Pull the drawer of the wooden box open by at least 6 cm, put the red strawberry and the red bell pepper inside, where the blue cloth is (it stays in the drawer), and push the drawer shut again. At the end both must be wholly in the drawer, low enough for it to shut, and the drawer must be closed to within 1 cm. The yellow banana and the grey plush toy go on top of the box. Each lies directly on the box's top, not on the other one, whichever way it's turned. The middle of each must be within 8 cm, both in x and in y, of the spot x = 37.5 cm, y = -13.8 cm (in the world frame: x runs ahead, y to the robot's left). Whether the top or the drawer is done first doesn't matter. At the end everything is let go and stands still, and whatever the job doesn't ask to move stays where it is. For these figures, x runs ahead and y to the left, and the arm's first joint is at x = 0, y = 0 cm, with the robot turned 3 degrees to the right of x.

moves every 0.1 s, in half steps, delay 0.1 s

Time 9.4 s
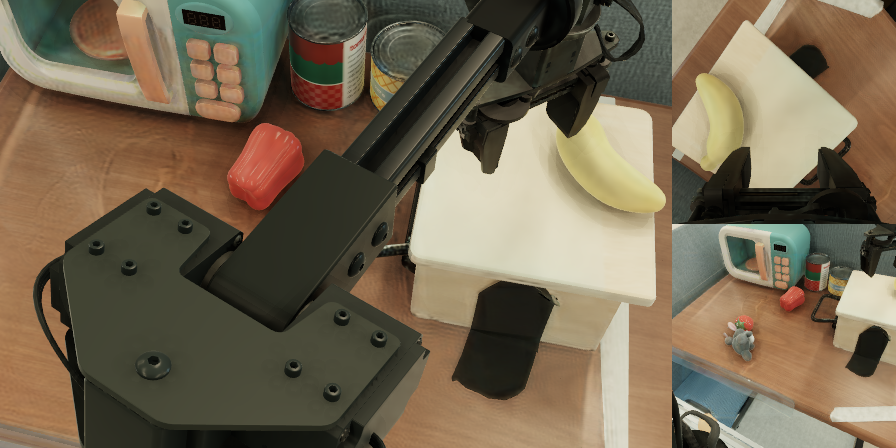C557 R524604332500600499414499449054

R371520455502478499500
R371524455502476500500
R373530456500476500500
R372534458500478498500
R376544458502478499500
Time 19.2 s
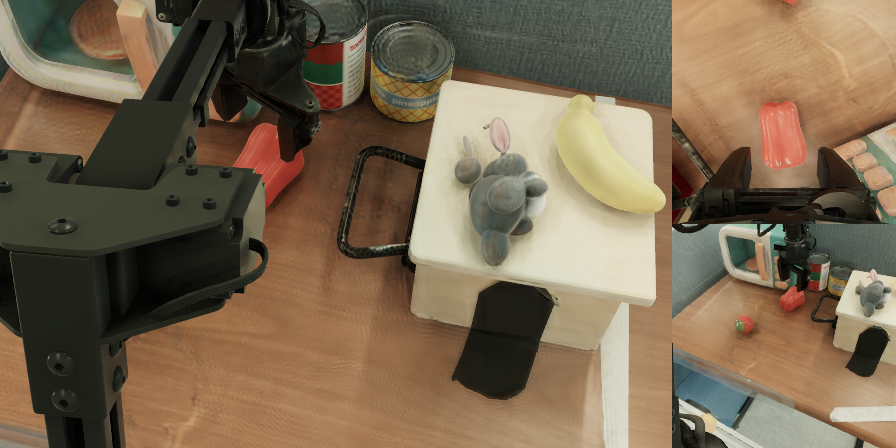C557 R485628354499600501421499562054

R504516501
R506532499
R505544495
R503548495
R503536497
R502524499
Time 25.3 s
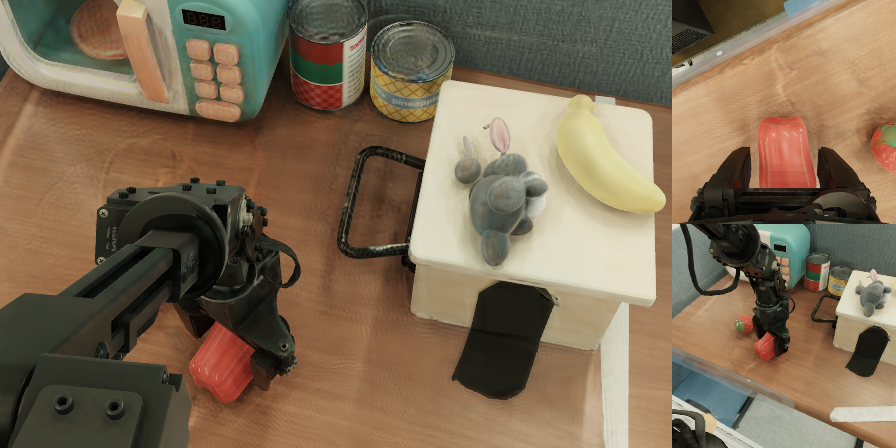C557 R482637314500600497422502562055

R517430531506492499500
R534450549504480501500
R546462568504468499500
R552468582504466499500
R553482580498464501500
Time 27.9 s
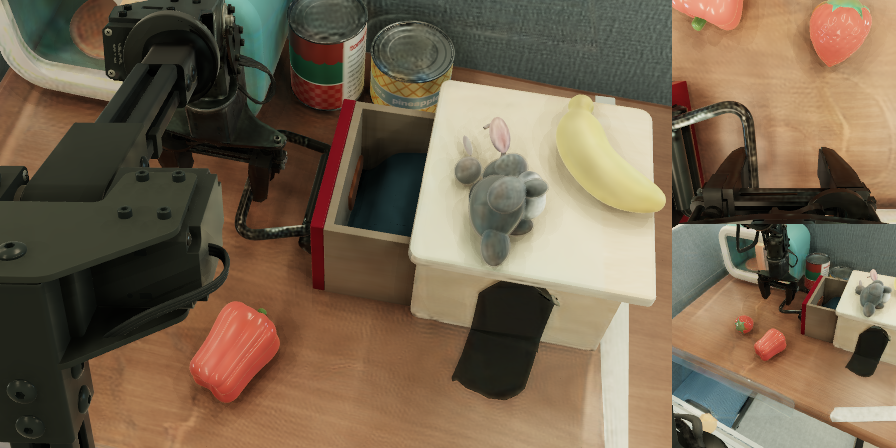C557 R476635347500600500402500521055

R453496507
R474496504
R485496503
R499496498
R516496493
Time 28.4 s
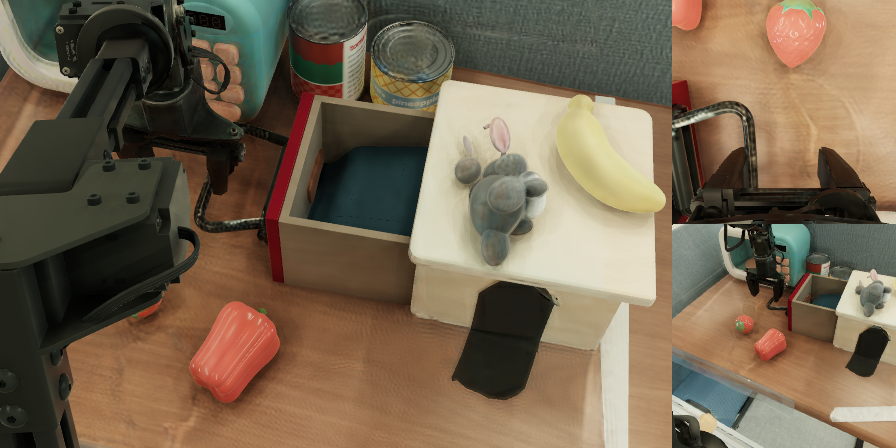C557 R470635348500600500402500520055

R518496494
R522496493
R513496497
R508496500
R501494502
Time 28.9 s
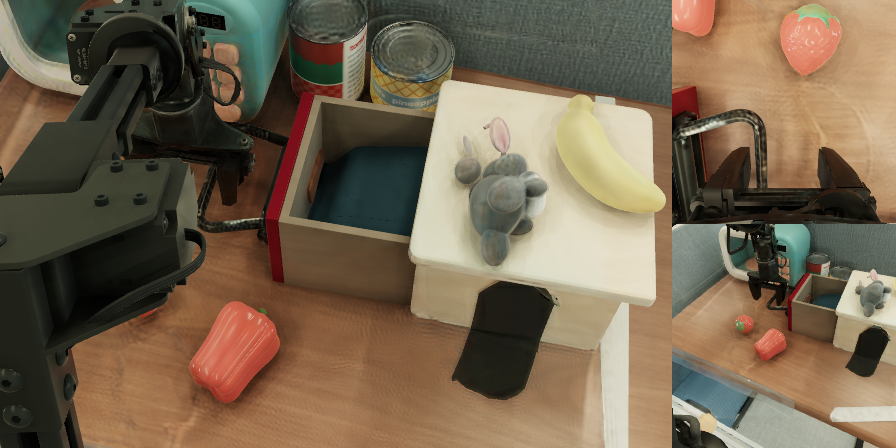C557 R472636347500600498402501519055

R500494500
R501494502
R501494502
R500494500
R501494502
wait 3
R500470500
R500440500
R504424482502506500500
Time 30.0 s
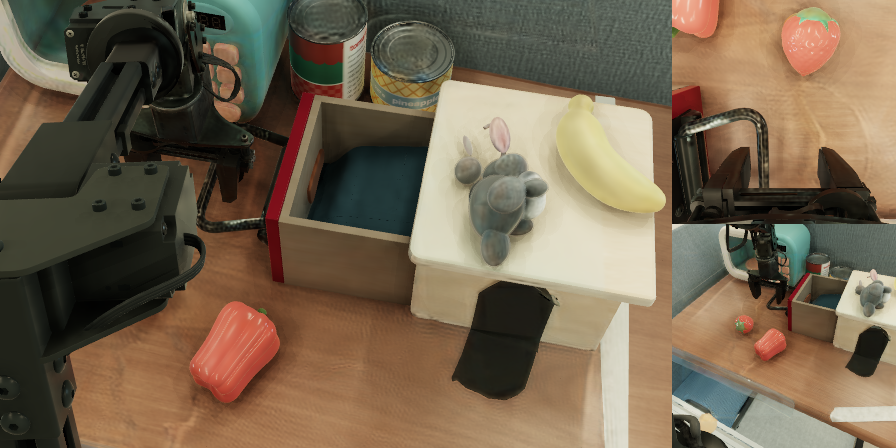C557 R472633346500600498402501519055

R509422469504512499500
R520438431502526500500
R532460399498538500500
R537482387498544500500
R536498391502544500500
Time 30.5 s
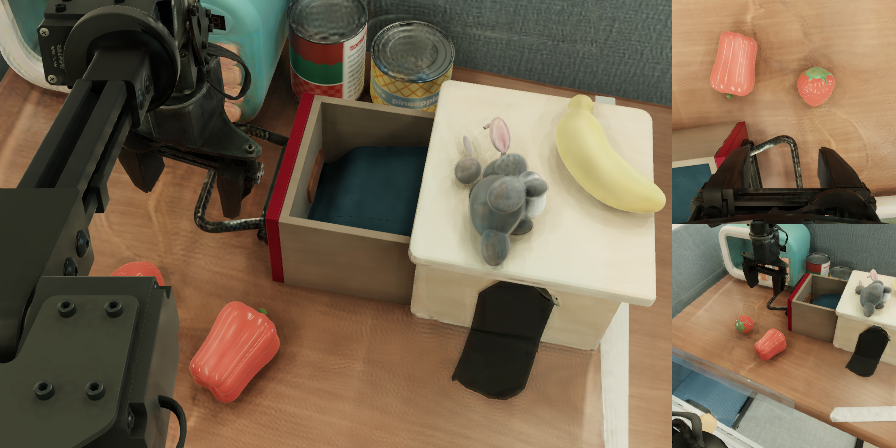C557 R476619331500600499407500537055

R529526412502538499500
R524544432500534498500
R511552462498518500500
R506550483498508500500
R503530497
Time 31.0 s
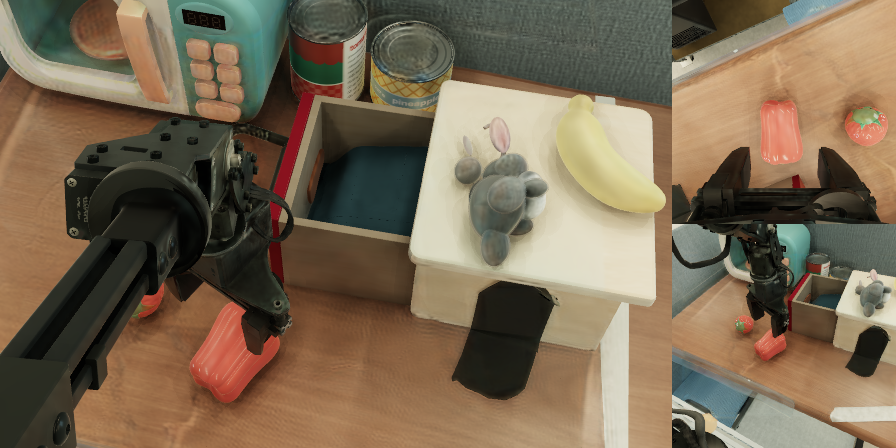C557 R482626315500600501420499559055

R501512496
R501506496
R503506497
R502506499
R500506498
R500504498
hold
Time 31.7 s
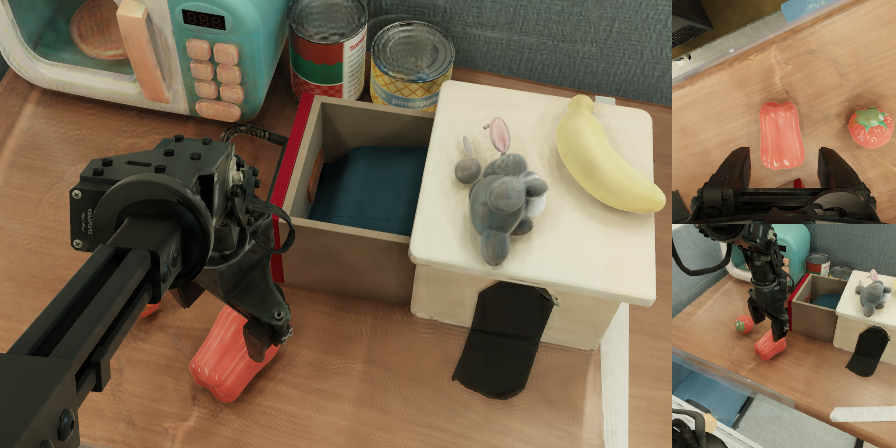C557 R482628315500600502420499560055

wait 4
R502518500
R504534501
R503546497
R503546497
R501536496
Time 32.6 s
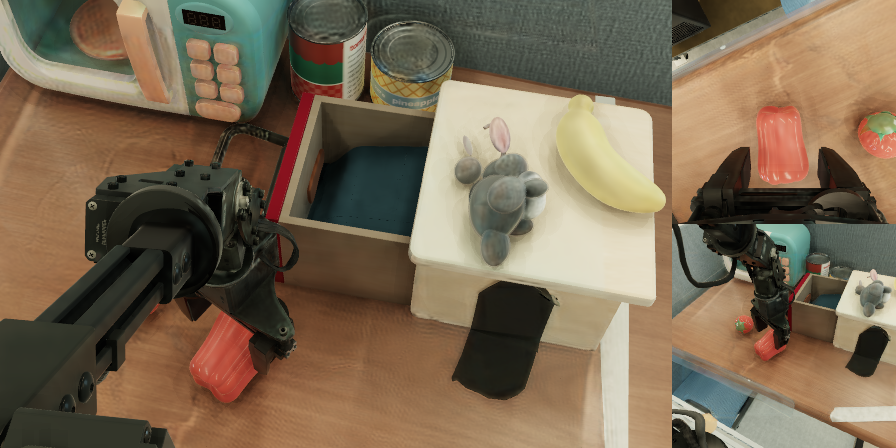C557 R482635315500600502421499561055

R500524498
R500510498498498500471
R500504500500498500471
R498500500500500500482
R498500500500500500485
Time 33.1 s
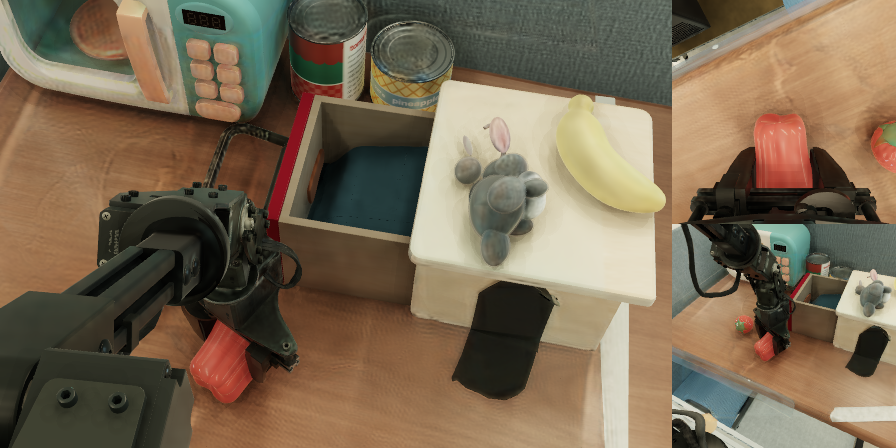C557 R482639315500600501421499561042

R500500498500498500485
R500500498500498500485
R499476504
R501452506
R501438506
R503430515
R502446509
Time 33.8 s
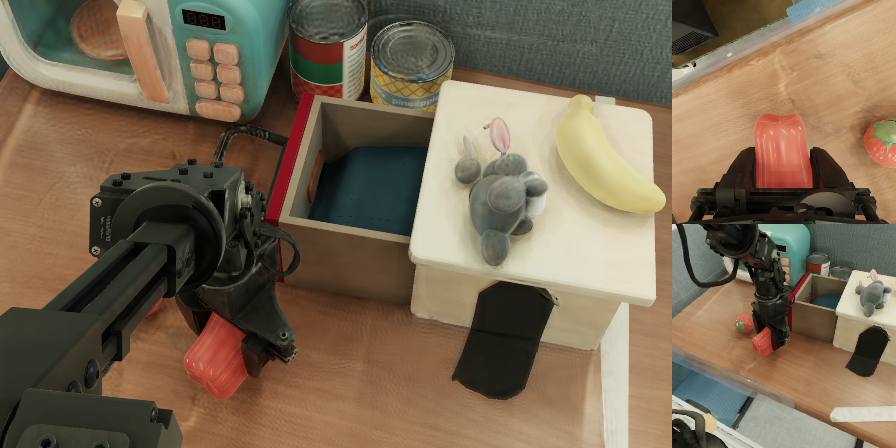C557 R482633314500600497421501561037

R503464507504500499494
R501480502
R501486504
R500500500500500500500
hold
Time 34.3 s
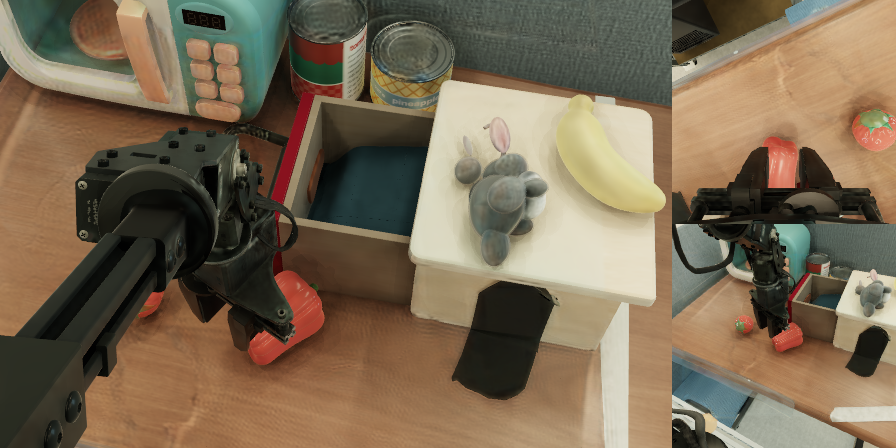C557 R482628314500600498420501561027

R500496502
R501494504
R508496508508510494529
R513498513515518489529
R516496518520524484518
R517496516521528482500
R513492515518520486500
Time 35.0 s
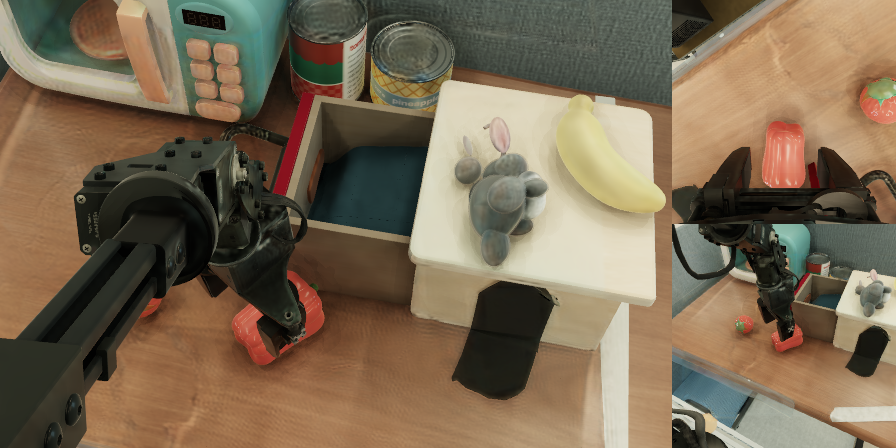C557 R486629317509599506432502573054

R505490512515512489500
R501492506510506494500
R497492503
R497492503
R497492503
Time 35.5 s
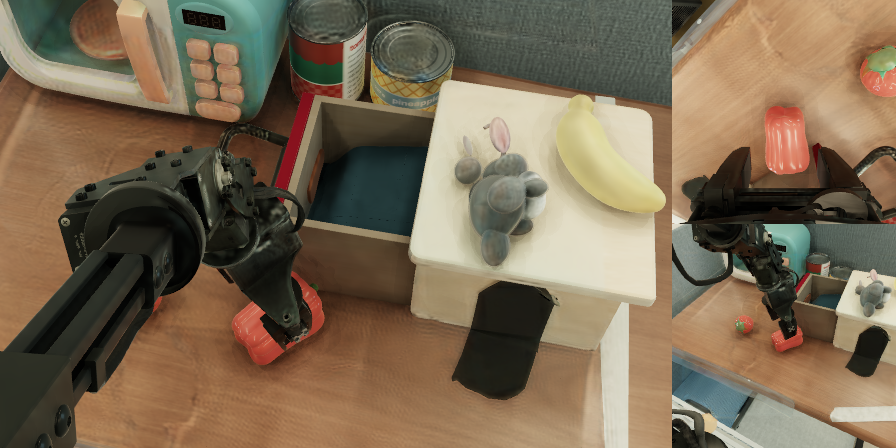C557 R487629318516598512438501579054

R497494503
R498494501
R500494502
hold
hold
hold
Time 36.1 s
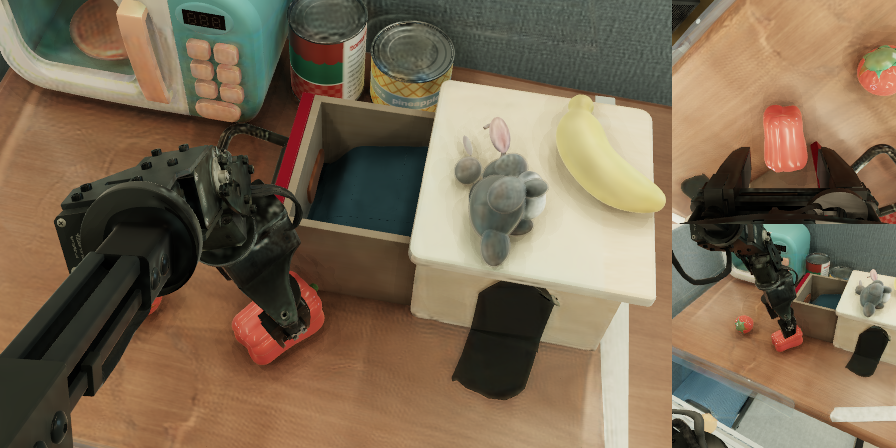C557 R487628319516598513438500579054

R502522499
R505548497498500501500
R510562494
R514566493494502501500
R512552493
R512538495
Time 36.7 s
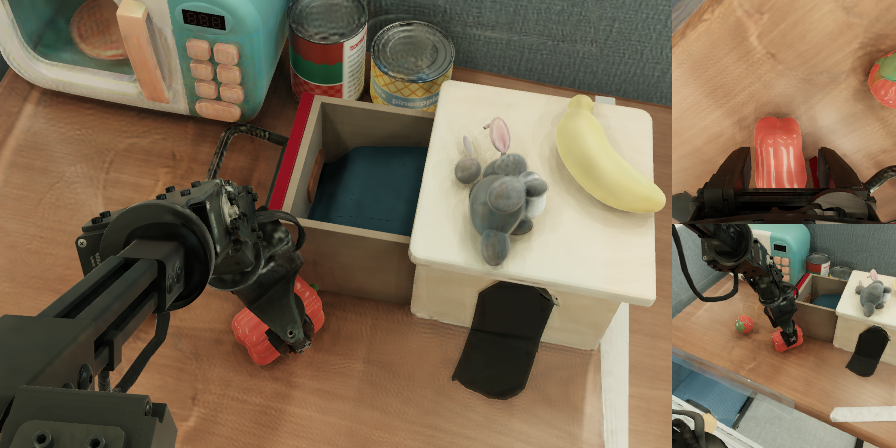C557 R488637320516597516437498577054

R507520496496500501472
R503512495496500501472
R503508495498502501482
R503508495498502501486
R503508495496502501486
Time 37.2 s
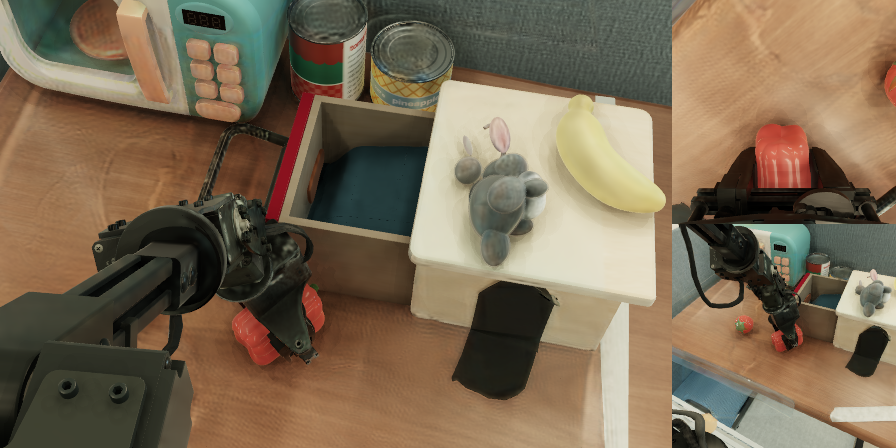C557 R489639320516597515437498578041

R503506495498502500486
R494480499
R487456503
R483440502
R482430508
R484440508
R488456505
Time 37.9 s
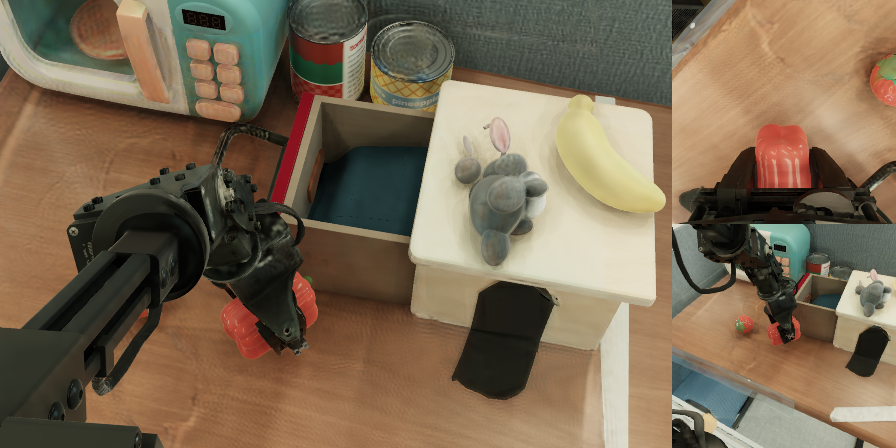C557 R487631318517598510439502579041

R493474504
R495484505
R495490503
R495490503
R495490505
R495490505
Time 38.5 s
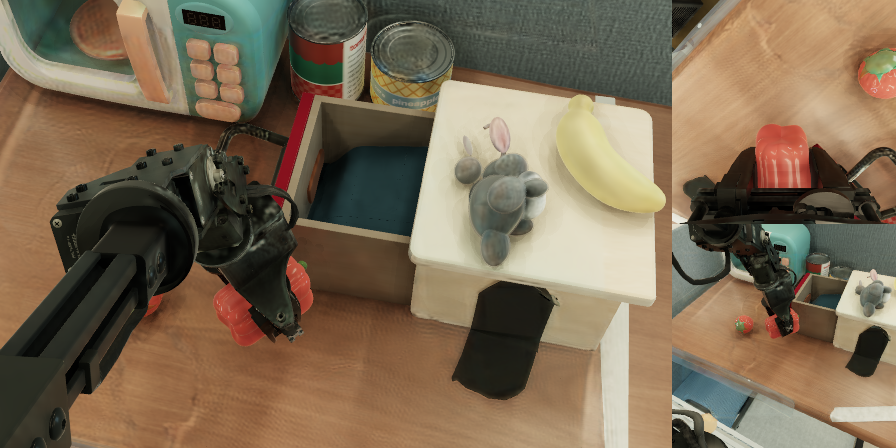C557 R487628318517598511439501579041

R495494503
R498496501
hold
hold
R504490499498486500490
R506482499500472500490
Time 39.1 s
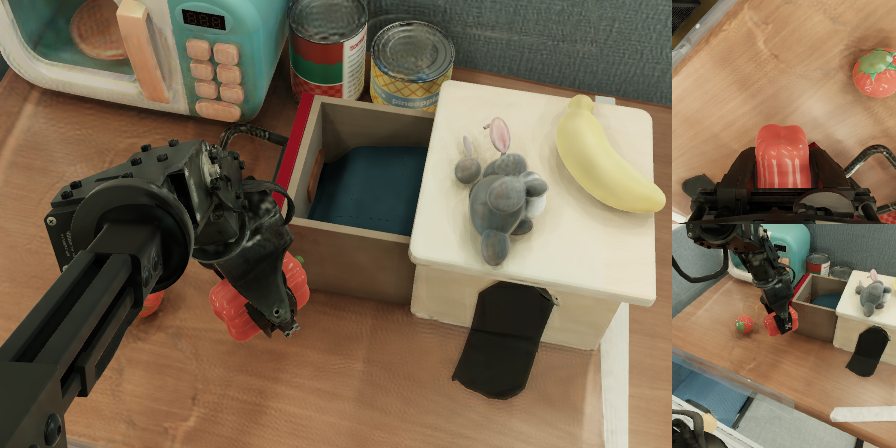C557 R486627318516598512436501577041

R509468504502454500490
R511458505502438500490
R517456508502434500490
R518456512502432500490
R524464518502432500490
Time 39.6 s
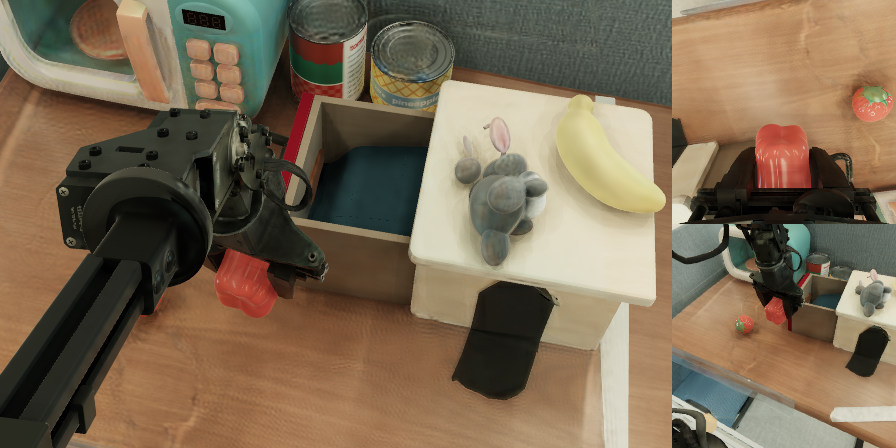C557 R487619320507598518405501532036

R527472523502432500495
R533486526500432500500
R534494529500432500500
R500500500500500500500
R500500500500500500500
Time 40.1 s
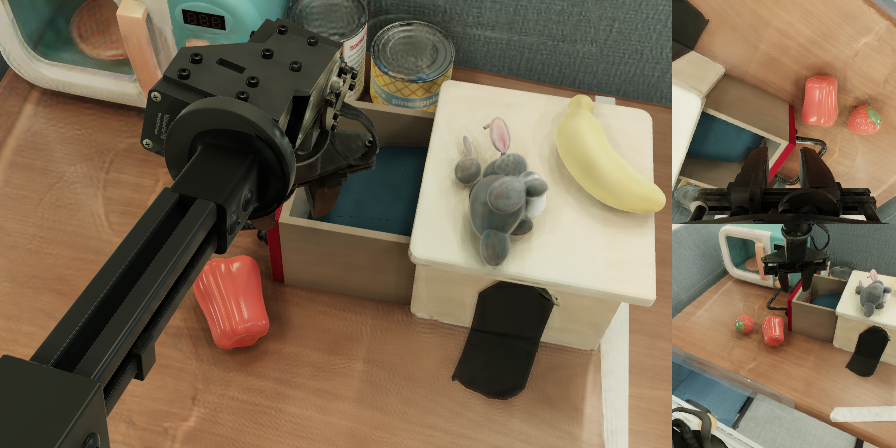C557 R492611326495597522403501476027

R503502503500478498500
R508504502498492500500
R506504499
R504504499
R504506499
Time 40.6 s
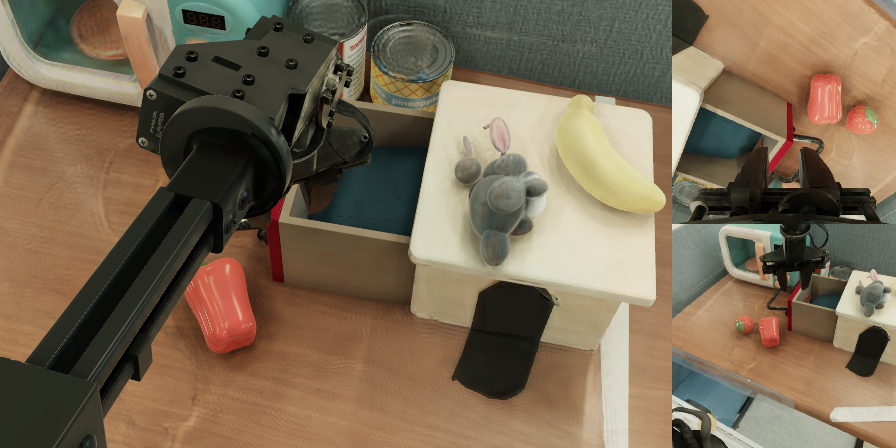C557 R492610326495597523405503469027

R504506499
R504504499
R488514491494502499529
R473522485488502497529
R459548480481502495518
R443570478477500494500
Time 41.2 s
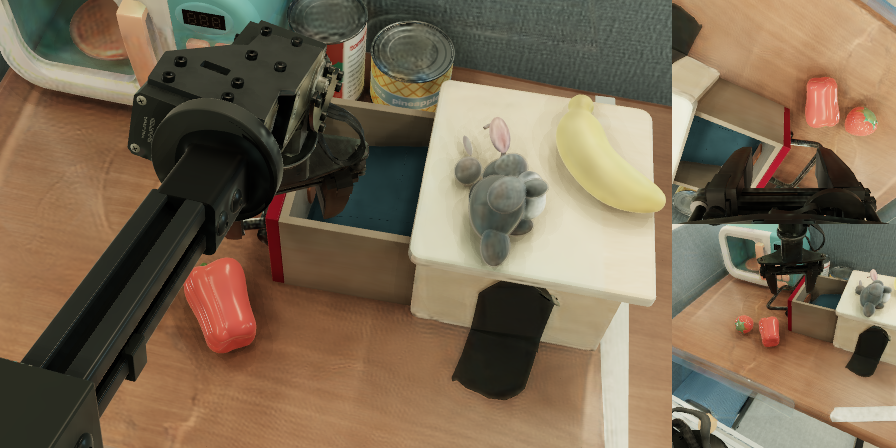C557 R490613325496598519404501474053

R449576482475498494500
R461570485477498494500
R478554491485498494500
R489542493490498498500
R495524497
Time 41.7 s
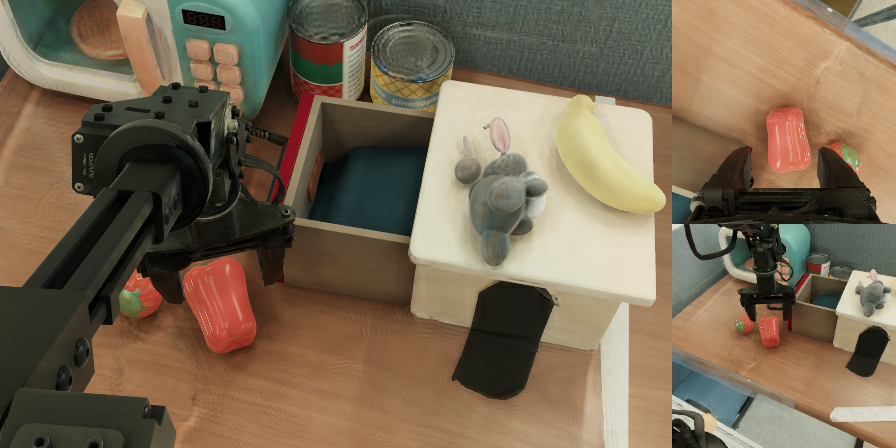C557 R481627322499600502403500475054

R497512497
R499506498
R499504498
R499504498
R499506498
R499504498
hold
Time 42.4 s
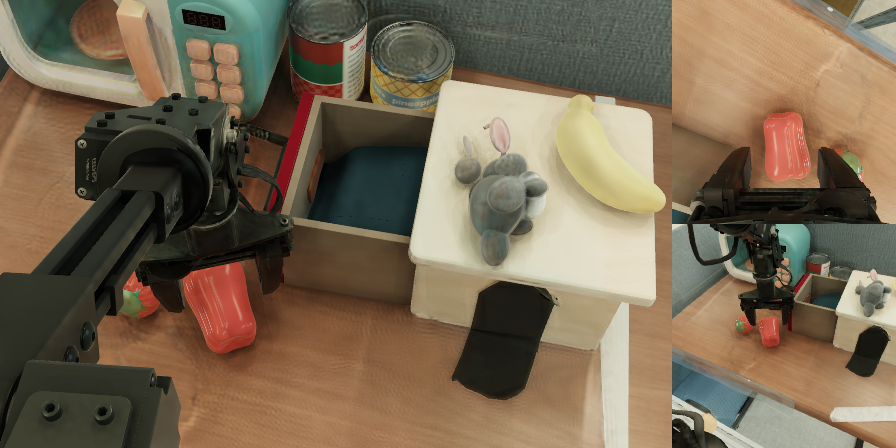C557 R480629321499600500403499475054

hold
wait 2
R498516501500498498500
R496530501
R495542497
R497544497
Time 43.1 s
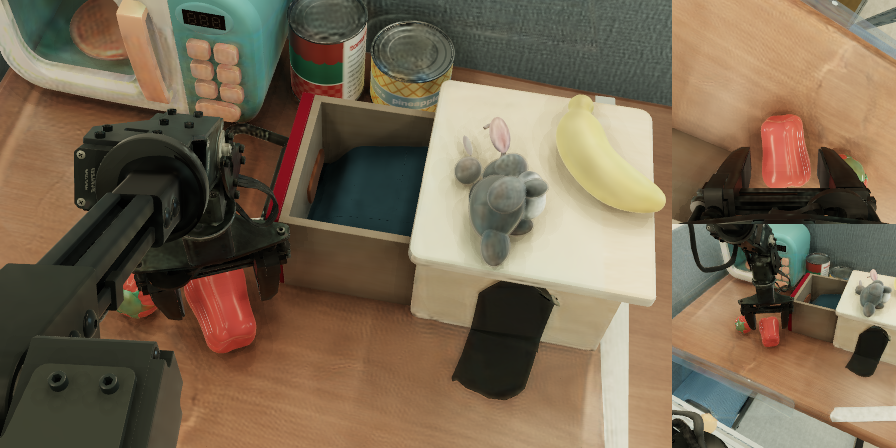C557 R480633322501600501403501474054

R499534498
R500522498
R498510500500500500472
R498502500500500500472
R500500500500498500482
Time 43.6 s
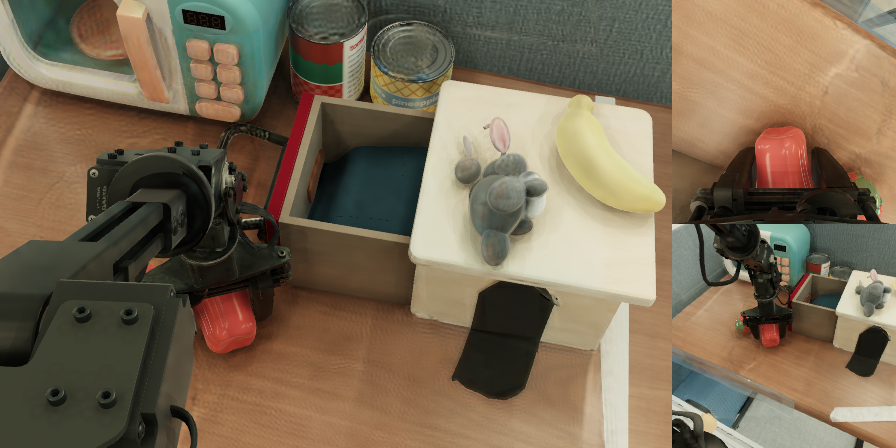C557 R480639322501600501403501474043

R500500498500500500486
R500500498500500500486
R500500500500500500486
R501474504
R501450506
R501438506
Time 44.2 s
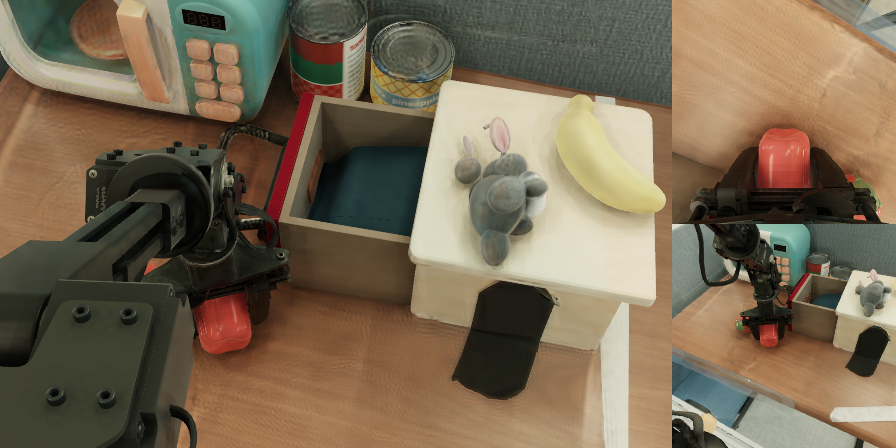C557 R480639320501600498403500474041

R501430513506500499490
R502446509
R501464506
R501480504
R501486504
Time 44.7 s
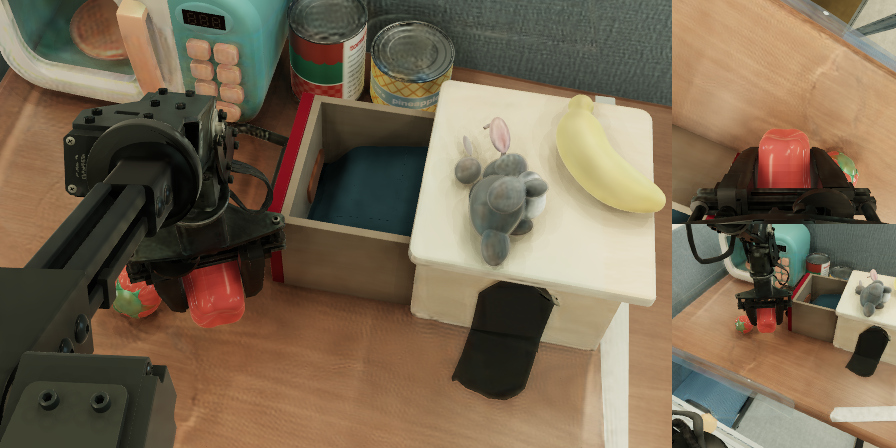C557 R479629321500600498404500473041

R503488505
R501490504
R501490502
R501490502
R501492504
R501496502
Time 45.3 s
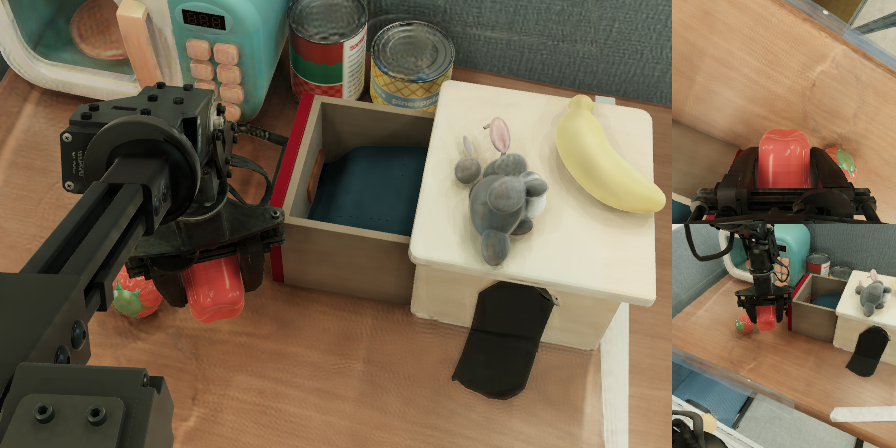C557 R479628321501600499404500473041

hold
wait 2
R502482500500488500490
R506466499500476500490
R513442507502460500490
R520428509502450500490
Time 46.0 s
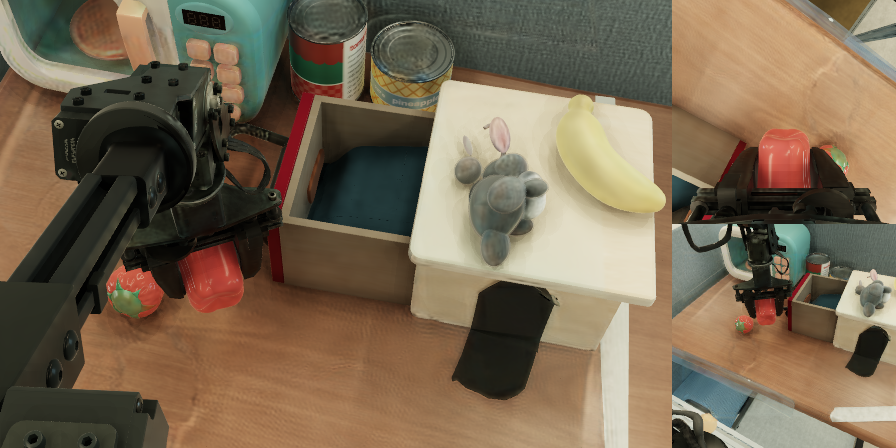C557 R480623322501600498408500461041

R538434521502448500490
R552444531501446502490
R565474540501446502490
R574500544501448502490
R574530542496448501490
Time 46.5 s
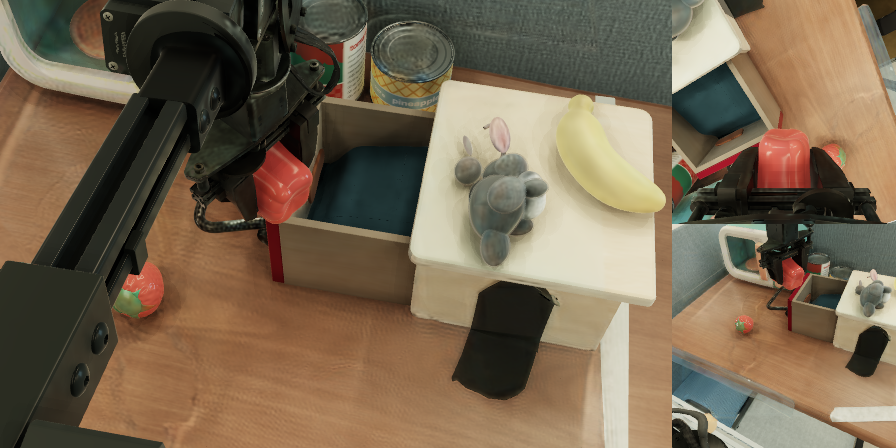C557 R491607329502600503439503421041

R574538544496448501490
R563548538496454501490
R555552529496458501490
R531560516498474501490
R515568506500490502490
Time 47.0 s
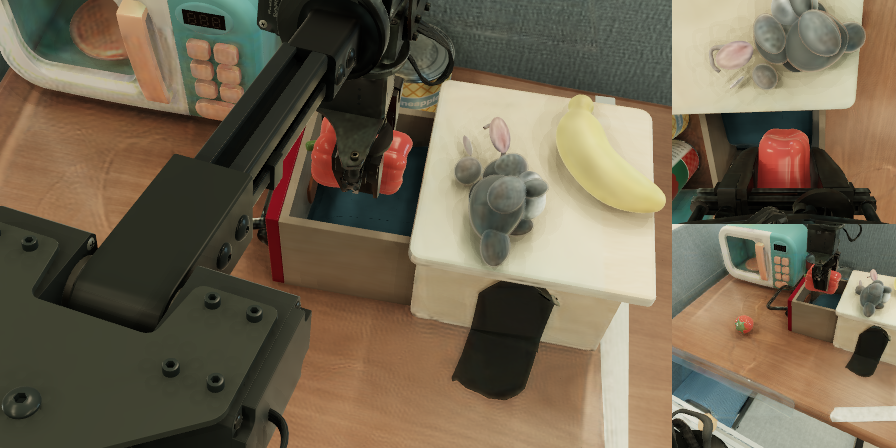C557 R506615338501600501477502403041

R503564495
R497562485
R494546490
R493534496
R494522499
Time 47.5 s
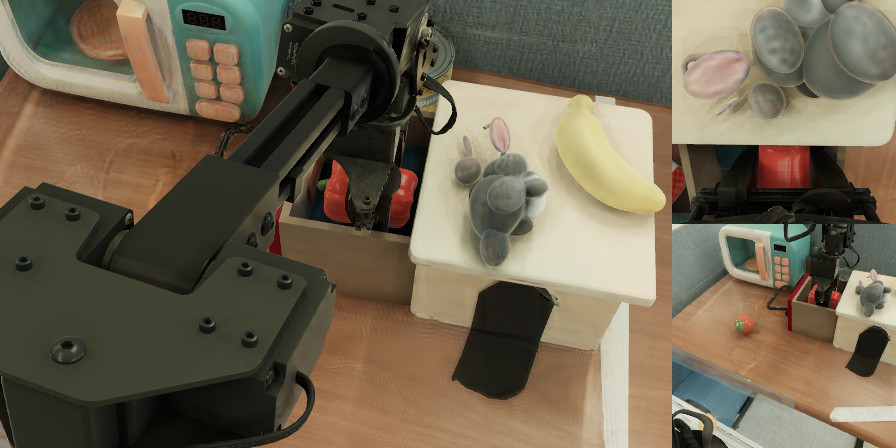C557 R507626338501600503480503402041

R497516497
R499512498
R499514498
R499512498
R497512497
R499510498
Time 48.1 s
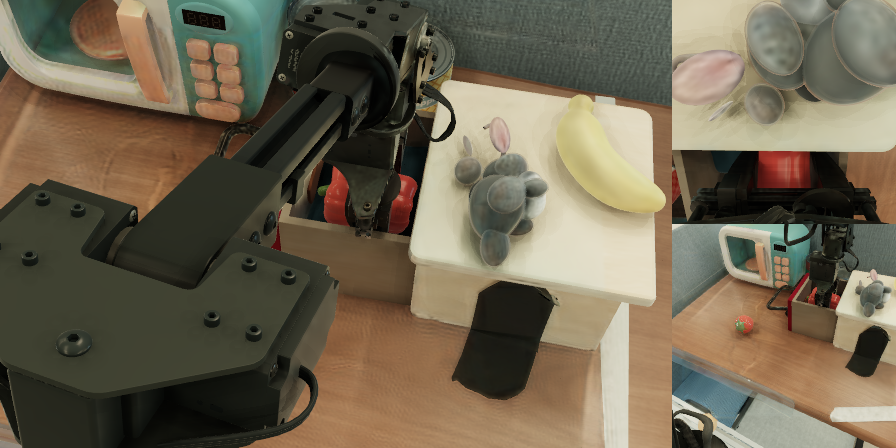C557 R507627338501600502480502402041

R500506500
R498504500
hold
hold
R500500500500500500514
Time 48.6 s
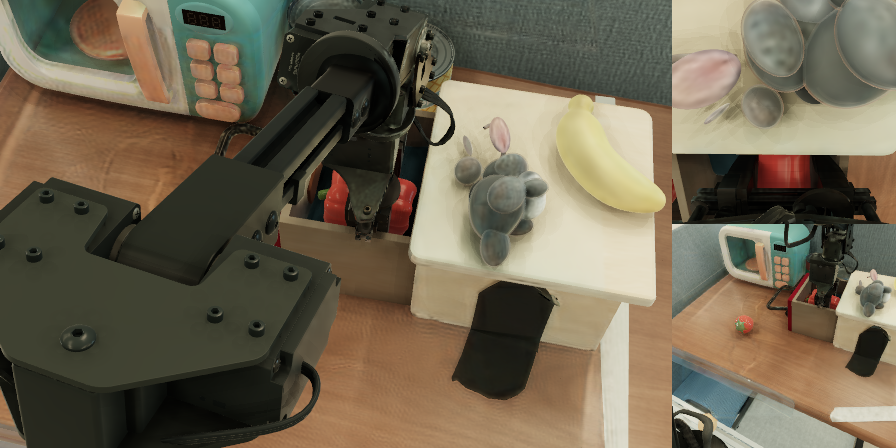C557 R507628338501600502480502402041

R500500500500500500508
hold
R499500496
R499500496
R497502497
R496466499
R495428503
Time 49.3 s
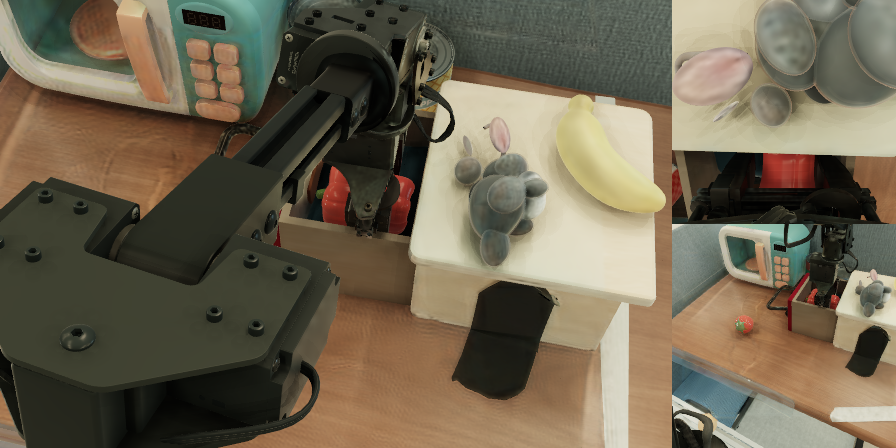C557 R507628339501600503481503402048

R485418501
R478424499
R460448497507524496508
R442472494507544496508
R427484489507554496505
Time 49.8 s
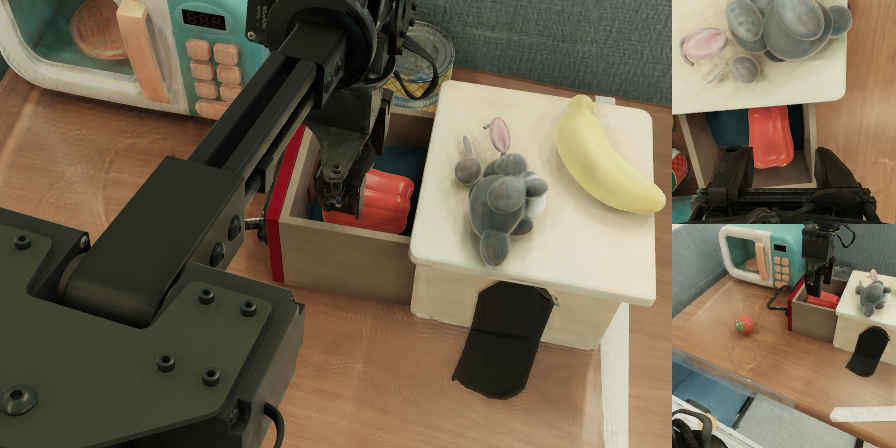C557 R501616335500600497468497405052

R423492488507560497500
R422492492509562498500
R421494494511562498500
R420498491509562498500
R420502489509562498500
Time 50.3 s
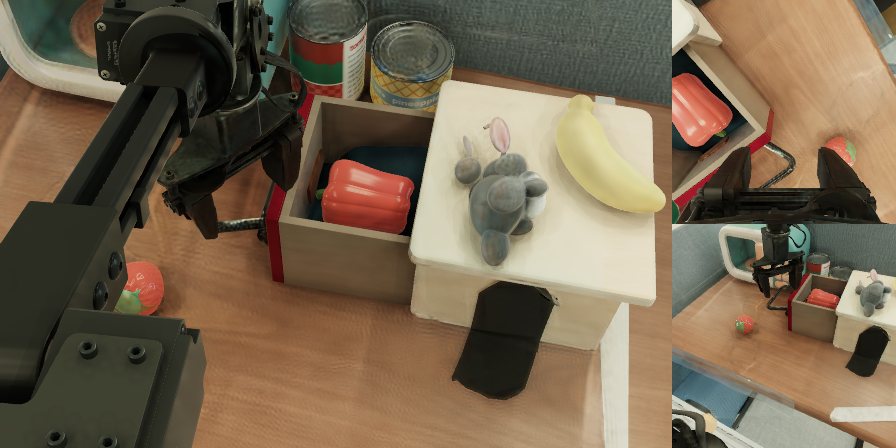C557 R483617330501600496420498440054

R422512490509560498500
R427520489508560500500
R445530491508552500500
R460536497508542500500
R481540502506522499500
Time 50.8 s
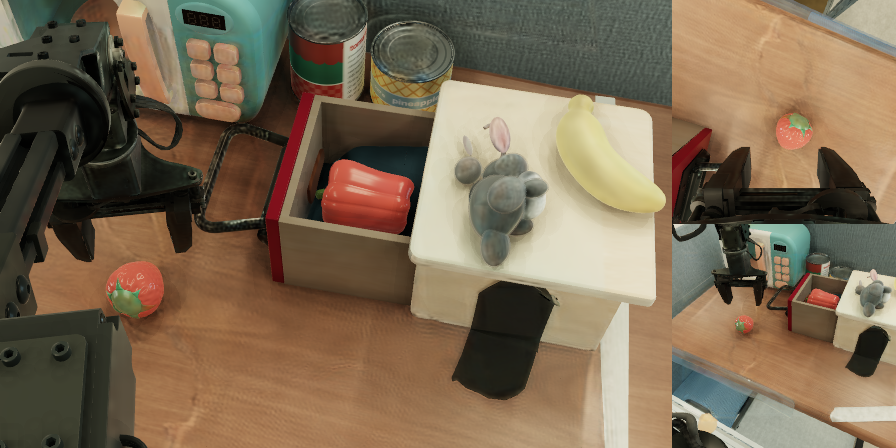C557 R466623326500600497400500491054

R495544503504504499500
R501528504
R501508506
R500498508506500499500
R500496510506500499500
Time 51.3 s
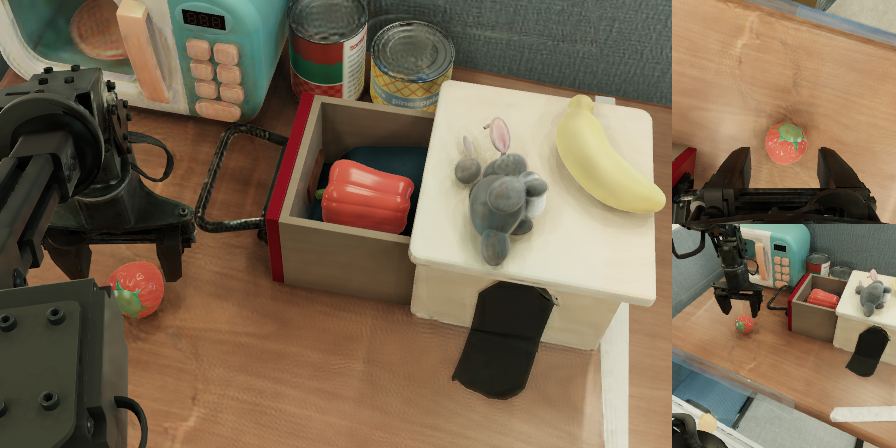C557 R464629325500600498400500497054

R500496510506500499500
R500496508506500499500
R499498506
R499498504
hold
hold
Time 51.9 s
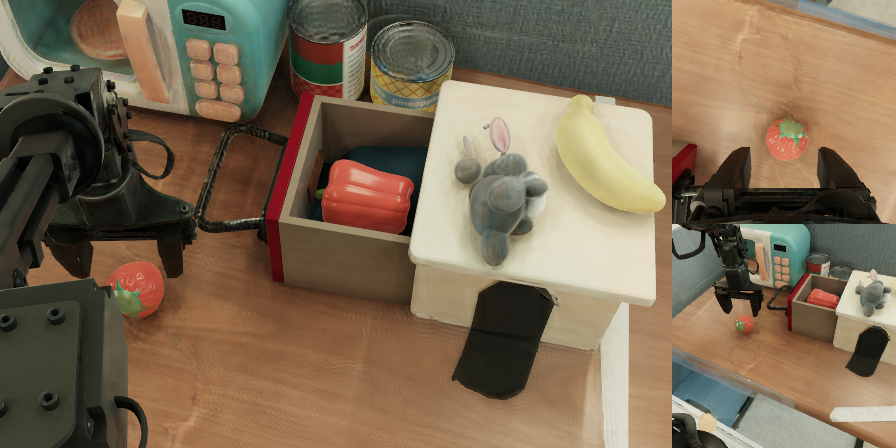C557 R464629326500600500400500497054

R498516501
R498532501
R499544498
R501550494
R499538496
R499526496
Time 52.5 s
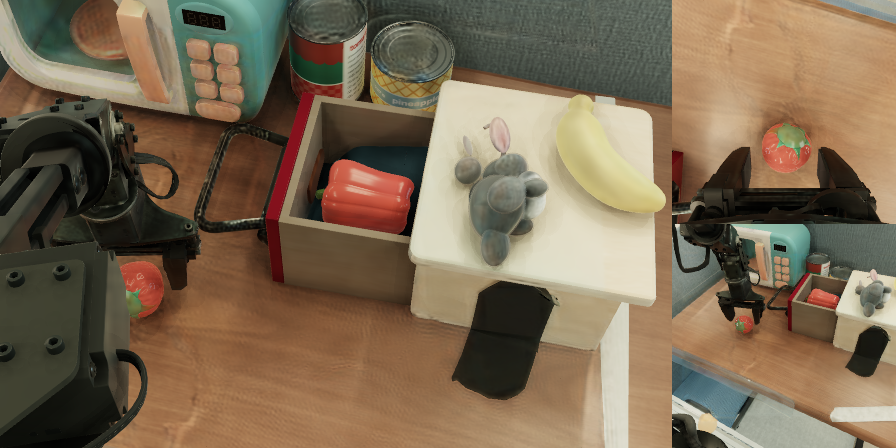C557 R464636327500600502400500497054

R501514496498498500466
R501508496498500500466
R500504498500500500478
R500504498498500500485
R500504498498500500486
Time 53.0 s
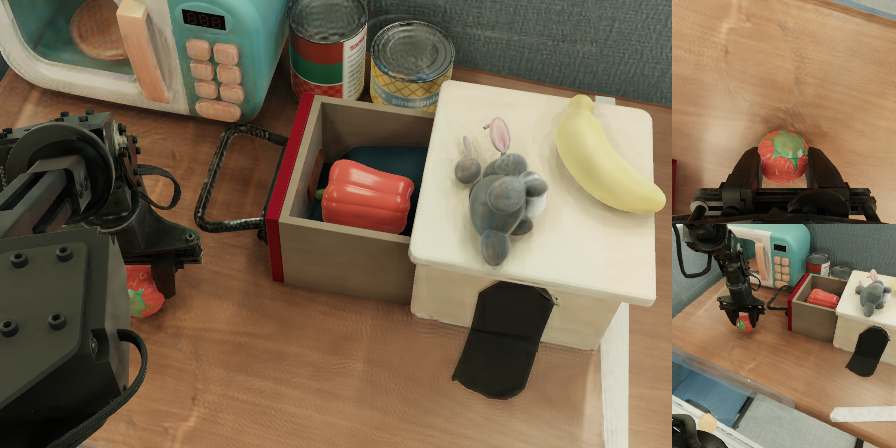C557 R464638327500600502400500497036

R501504496498500500486
R500478500
R499454504
R499438506
R497430512
R498444510506500501490
R501464506
